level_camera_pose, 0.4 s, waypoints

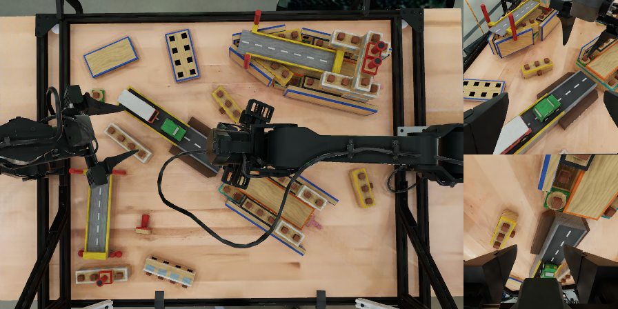R 12 739 42, -30 95 12, -33 2 -95, 61. L -203 620 57, 79 57 23, 30 -3 -95, 79. Camera 851, 0 100 2, 100 0 0
R503685261470595512467502405061 L449655264579557523530497405079

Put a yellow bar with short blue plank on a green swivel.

R499693283476593528427501432060 L445656265578558524531497405080
